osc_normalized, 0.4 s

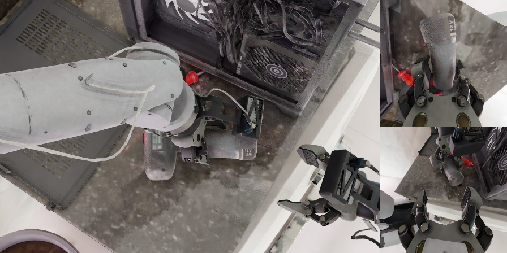R 395 -76 112, 21 91 -35, 98 -22 0, 87. L 449 65 45, 4 -36 -93, -100 -3 -3, 57. Camera 184 48 861, 33 6 -94, 18 -98 0

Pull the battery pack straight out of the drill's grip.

[0.000, 0.000, 0.000, 0.000, 0.000, 0.000, -0.44, 0.001, -0.001, 0.049, -0.032, 0.071, 0.008, 0.73]
